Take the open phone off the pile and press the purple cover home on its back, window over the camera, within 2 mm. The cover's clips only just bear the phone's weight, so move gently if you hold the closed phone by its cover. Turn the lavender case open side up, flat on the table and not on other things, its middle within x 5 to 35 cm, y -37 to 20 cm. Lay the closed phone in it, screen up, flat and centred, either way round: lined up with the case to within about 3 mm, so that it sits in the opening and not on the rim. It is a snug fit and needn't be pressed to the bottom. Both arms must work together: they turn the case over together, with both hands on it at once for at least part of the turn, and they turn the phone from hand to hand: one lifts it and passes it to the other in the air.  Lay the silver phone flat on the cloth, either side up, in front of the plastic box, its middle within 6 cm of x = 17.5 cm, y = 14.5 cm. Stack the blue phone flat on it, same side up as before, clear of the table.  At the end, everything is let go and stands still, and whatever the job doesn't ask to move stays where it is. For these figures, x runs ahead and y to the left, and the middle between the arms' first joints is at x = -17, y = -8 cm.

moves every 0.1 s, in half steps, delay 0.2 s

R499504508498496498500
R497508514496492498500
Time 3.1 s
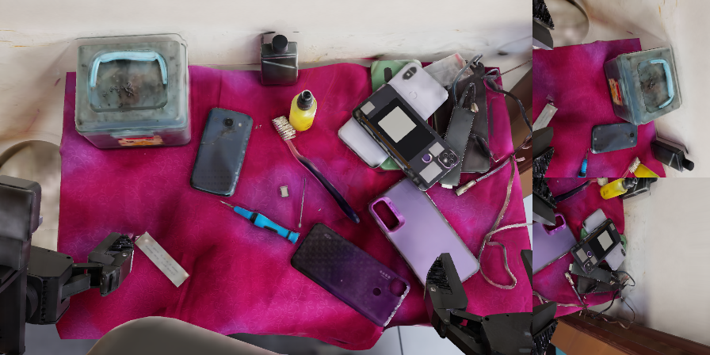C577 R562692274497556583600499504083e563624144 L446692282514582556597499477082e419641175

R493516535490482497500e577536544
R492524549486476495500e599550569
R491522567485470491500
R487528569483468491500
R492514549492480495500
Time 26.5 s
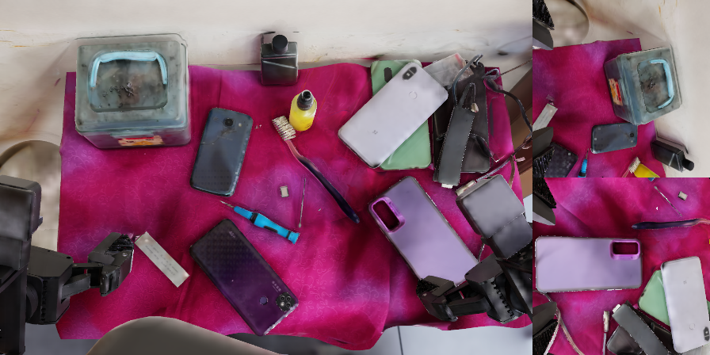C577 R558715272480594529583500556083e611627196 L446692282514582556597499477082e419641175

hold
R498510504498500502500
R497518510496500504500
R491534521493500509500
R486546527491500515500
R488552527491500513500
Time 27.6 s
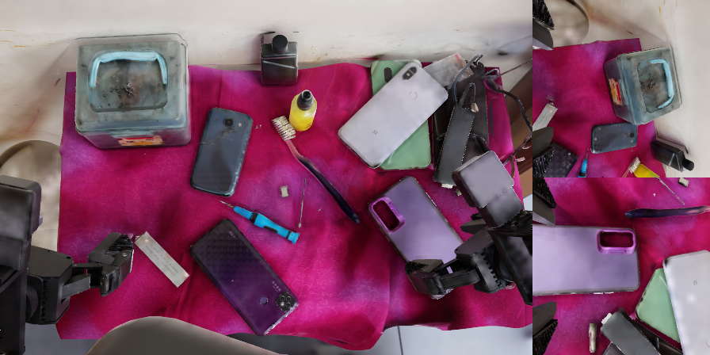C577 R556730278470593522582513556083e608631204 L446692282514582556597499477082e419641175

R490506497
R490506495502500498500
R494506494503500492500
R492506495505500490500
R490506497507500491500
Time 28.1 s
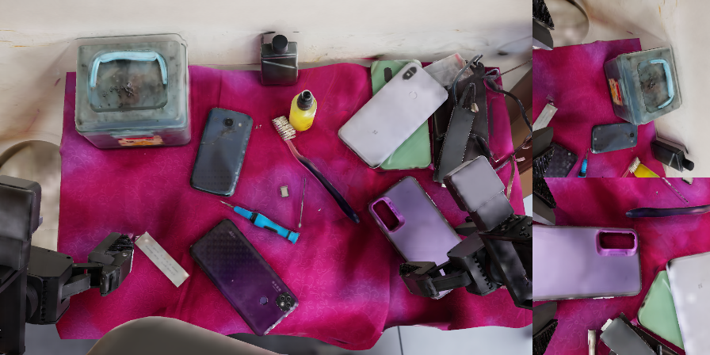C577 R555732277472593523582511555083e607633203 L446692282514582556597499477082e419641175

R492506495507500491500
R492506495505498492500
R492504497504498494500
R494502498502500498476
R496500498500500500475
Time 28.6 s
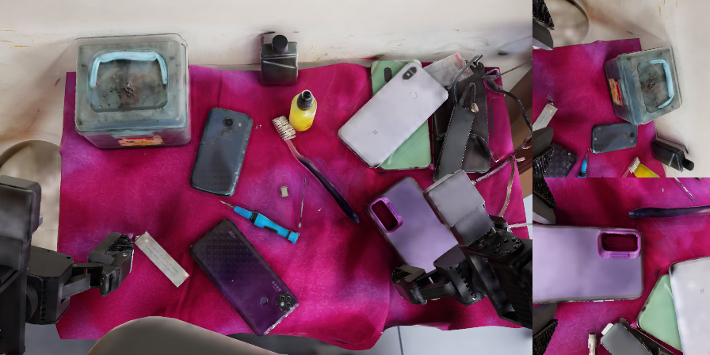C577 R554733277481594528583500556083e604635201 L446692282514582556597499477082e419641175

R498500498500500500477
R498500498500500500477
R498492498500500500477
R498482498
R498462502
R502446504
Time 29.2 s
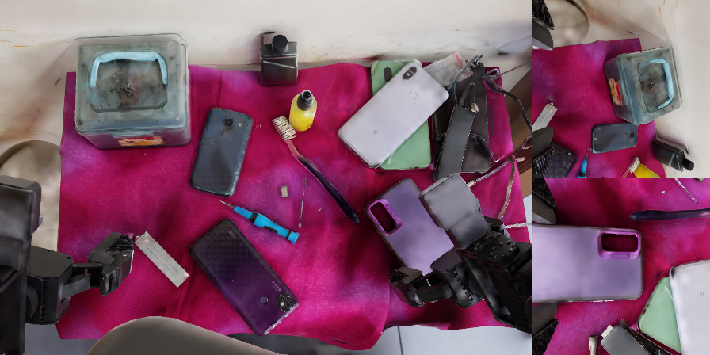C577 R553732276481594528583500556082e604635201 L446692282514582556597499477082e419641175

R502448506
R503458508
R502478504
R502492504
hold
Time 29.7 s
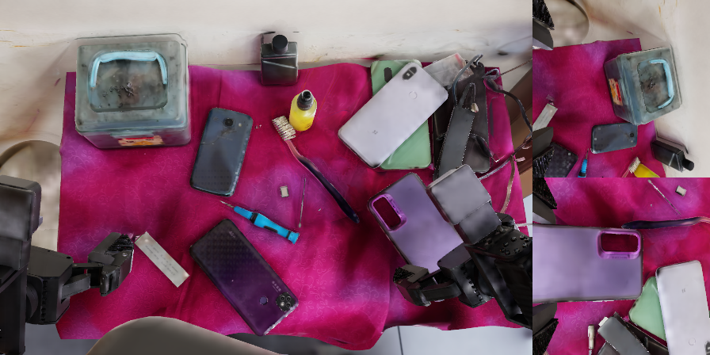C577 R553722276481594529583500556082e606634200 L446692282514582556597499477082e419641175

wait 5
L510504499500502496500e500500502
L538514499497506486500e502504504
L576528496492510473500e507508510
L616532496491514459500e511512515
L648530491490518447500e515514517
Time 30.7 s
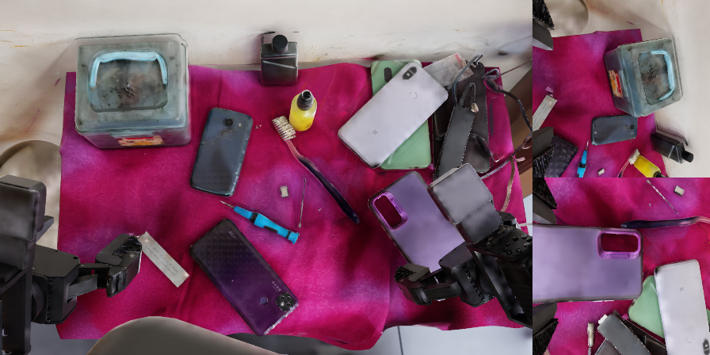C577 R554722276481594529583500556082e606634200 L452694282521582554596492474082e420641175

L669522484487520437500e518518521
L681504479485520429500e520520527
L683482477484518421500e522520528
L673462477486514417500e524520530
L653446481486510415500e524520532
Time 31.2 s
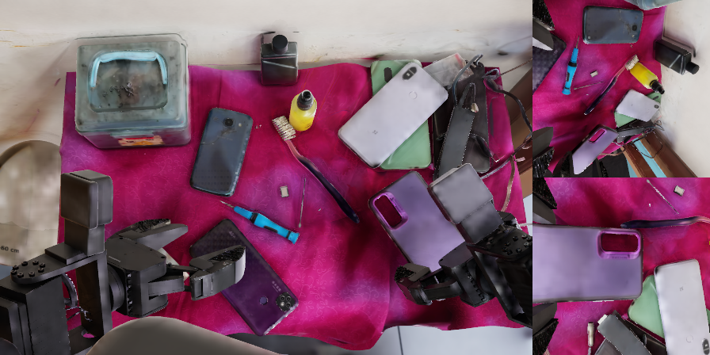C577 R554722276481594529583500556082e606634200 L497696278574556537567436463082e424645181

L629436487486506415500e525520536
L598434497486502419500e525520538
L569440505486496423500e527518538
L539450515489492429500e527516536
L517466517489488439500e525514536
